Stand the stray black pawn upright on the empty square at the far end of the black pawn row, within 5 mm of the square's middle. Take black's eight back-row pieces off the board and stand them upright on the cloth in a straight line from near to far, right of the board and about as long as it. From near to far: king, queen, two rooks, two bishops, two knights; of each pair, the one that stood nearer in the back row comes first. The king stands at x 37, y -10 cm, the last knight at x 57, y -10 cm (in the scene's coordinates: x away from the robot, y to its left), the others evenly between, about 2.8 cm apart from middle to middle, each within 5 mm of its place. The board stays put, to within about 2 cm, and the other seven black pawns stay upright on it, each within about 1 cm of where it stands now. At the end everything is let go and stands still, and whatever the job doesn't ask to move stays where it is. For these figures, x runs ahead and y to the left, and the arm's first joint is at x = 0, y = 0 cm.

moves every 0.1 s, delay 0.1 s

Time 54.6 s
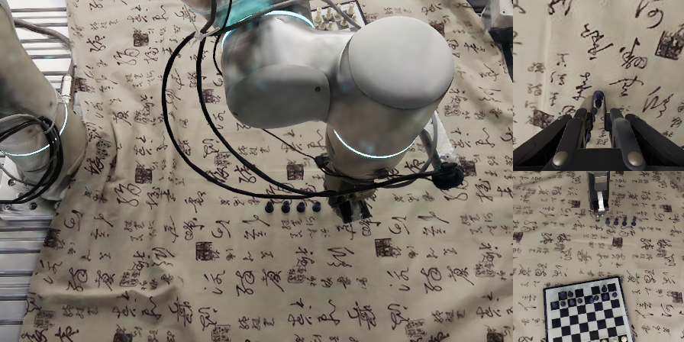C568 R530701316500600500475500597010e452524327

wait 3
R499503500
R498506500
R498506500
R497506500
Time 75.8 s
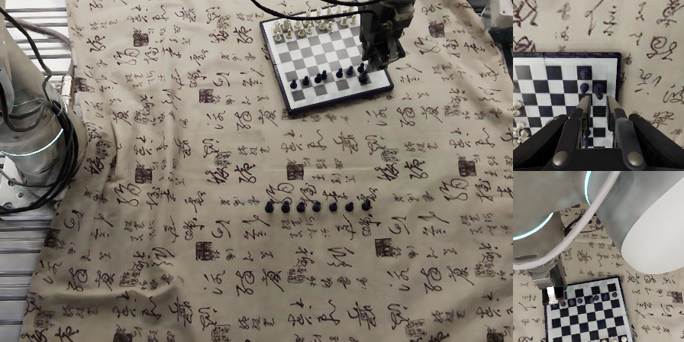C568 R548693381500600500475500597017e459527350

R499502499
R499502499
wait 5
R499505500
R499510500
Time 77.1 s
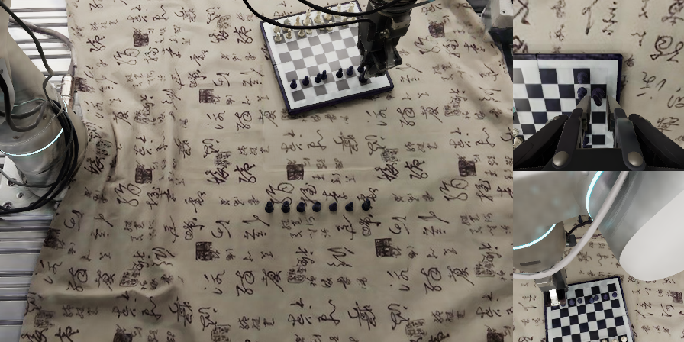C568 R548698380500600500475500597017e462529351

R499504500
R500503501
R500502500
R500501501501500500483
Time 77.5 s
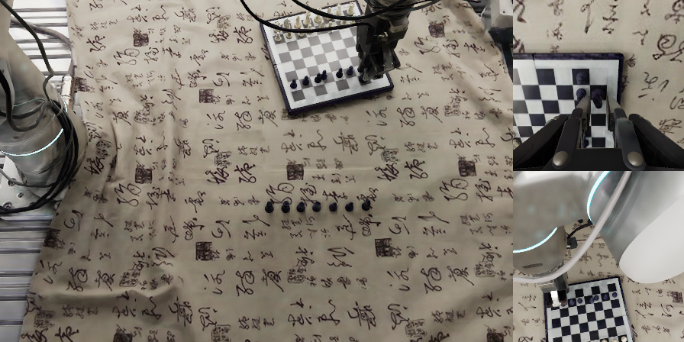C568 R547699380500600500475500597017e463530351

R500500501501500500483
R500499500500500500483
R500499501500500500489
R500498501500500500489
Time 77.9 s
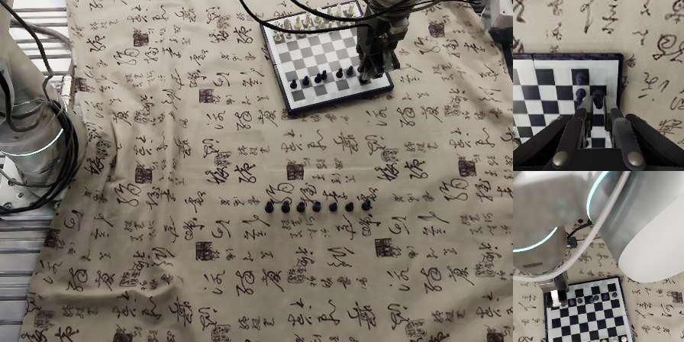C568 R547700380500600500475500597011e463530351

R500498501500500500489
R502496501
R503494502
R505489503
R505486503
R506481499
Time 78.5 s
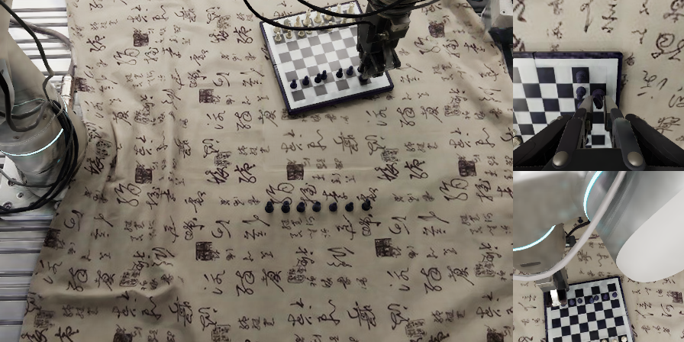C568 R547698380499600499475500597011e462529351

R506478494
R506484495
R505492499
R501497500
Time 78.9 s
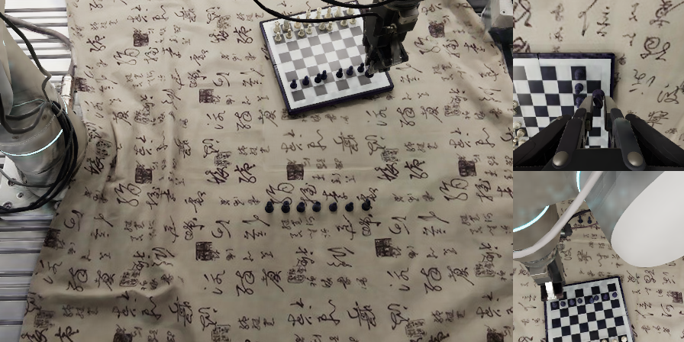C568 R549692379500600500475500597011e459527349

hold
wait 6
R503502487e502501495
R510507451e505502483
R514514406e509505468
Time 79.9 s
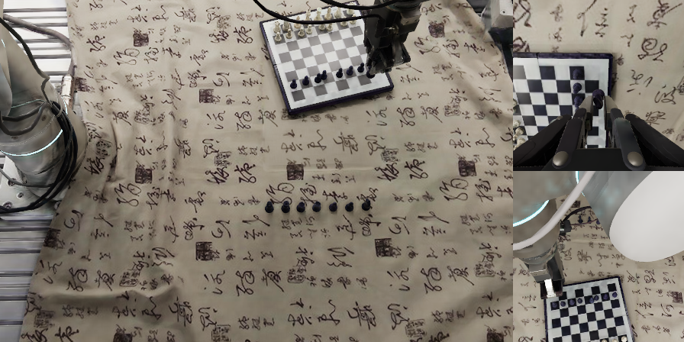C568 R550692376500600500473500596011e459527346

R508520371500503500490e510507457
R496523361499504501490e507507452
R485521377499506501490e504507456
R484515418500505501490e501505469
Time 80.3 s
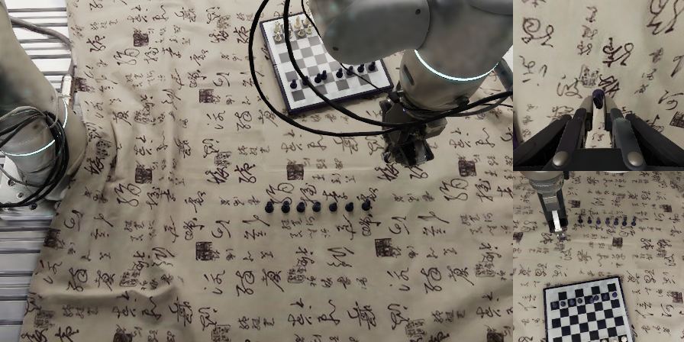C568 R554697331501600500472500596011e462529333

R489508464e501503486
R497503493
R500502502
R500502501
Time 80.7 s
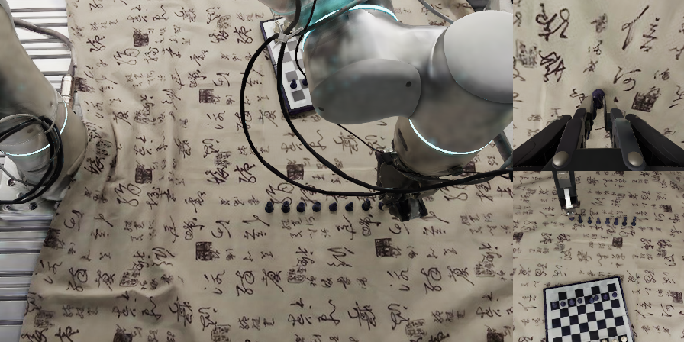C568 R551700316500600500476500597011e462530326

hold
hold
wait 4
R500502501
R500504501
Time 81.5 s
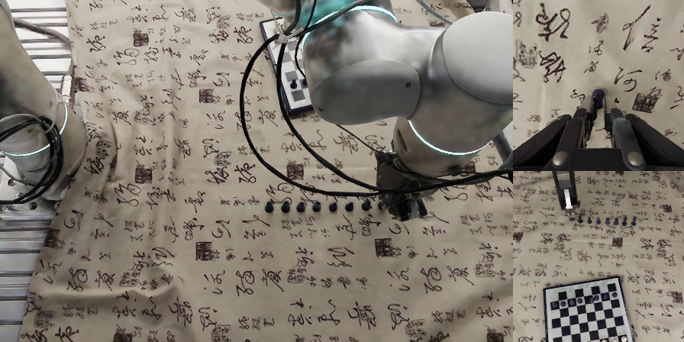C568 R551700316500600500475500597011e463530326

R499505500
R499505499
R499503498
R500502498
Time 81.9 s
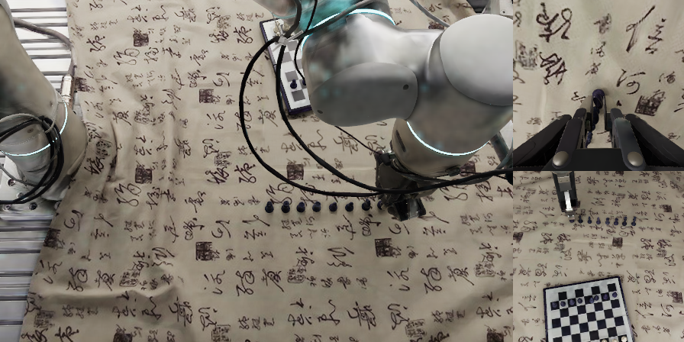C568 R551702317500600500475500597011e463531326

hold
hold
R501500498500500500514
R501500498500500500506
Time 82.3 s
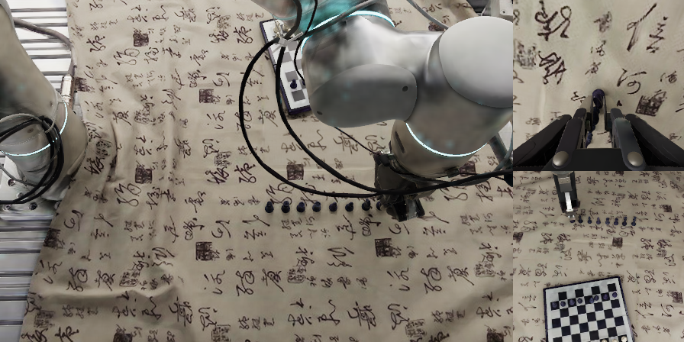C568 R550703317500600500475500597011e464531326

R501500499500500500506
hold
R501497499
R502494498
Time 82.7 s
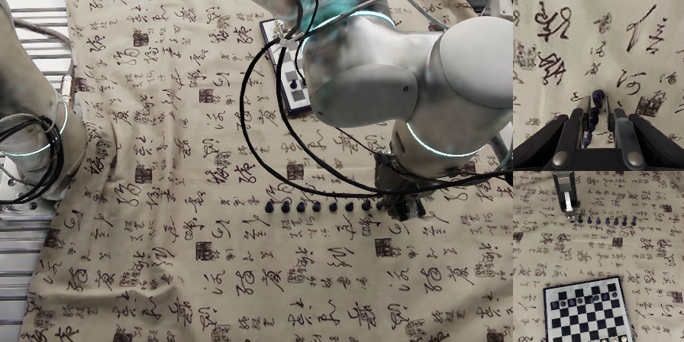C568 R551703317500600500475500597017e464531326

R503489499
R504484500
R505479501
R505476502
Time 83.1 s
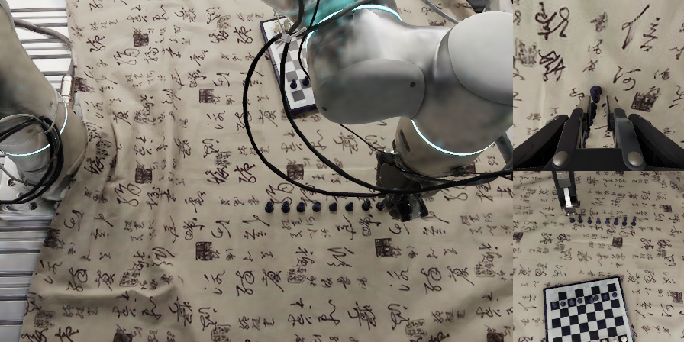C568 R550699316499600500475500597017e462530326

R505470502500500499540
R504465502500500499540
R505461502500500498540
R505459501500500498540
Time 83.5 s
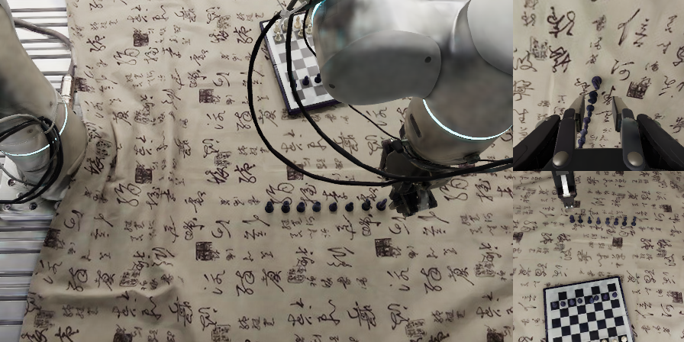C568 R550689316499600500475500597038e455526327

R504460501500499498540
R506461501500499498535
R505475502500500499523
R505488502500500499510
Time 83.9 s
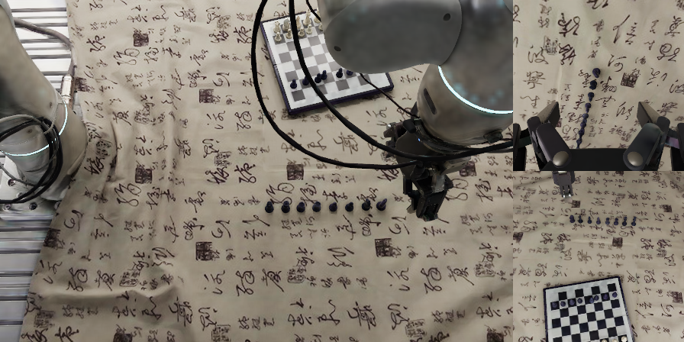C568 R551676316500600500475500597087e448522327

R501497502
R499499502
R500499502
hold
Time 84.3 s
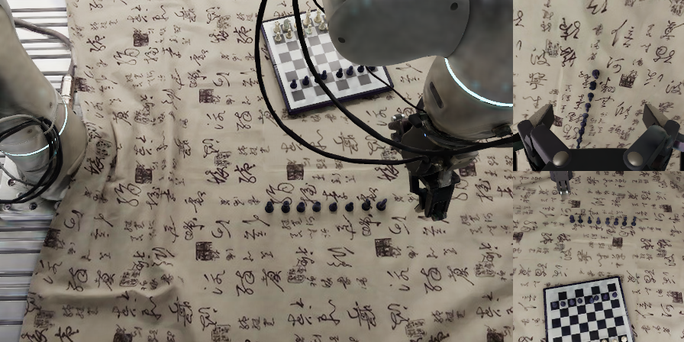C568 R552674316500600500475500597092e447521327

hold
hold
hold
hold
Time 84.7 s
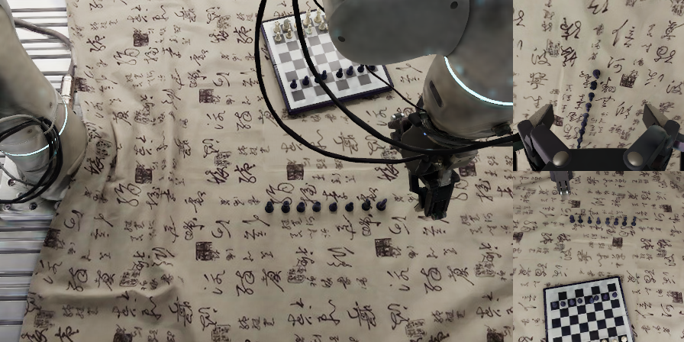C568 R552674316500600500475500597092e447521327

hold
hold
hold
hold
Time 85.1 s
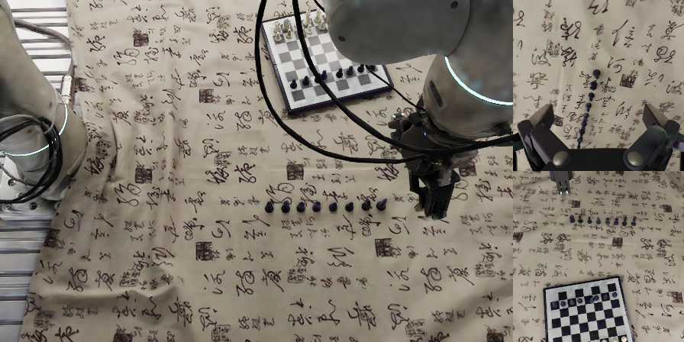C568 R552674316500600500475500597092e447521327

hold
hold
hold
hold
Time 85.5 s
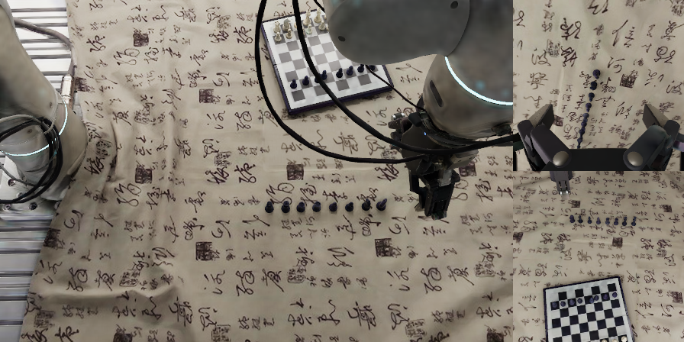C568 R552674316500600500475500597092e447521327

done
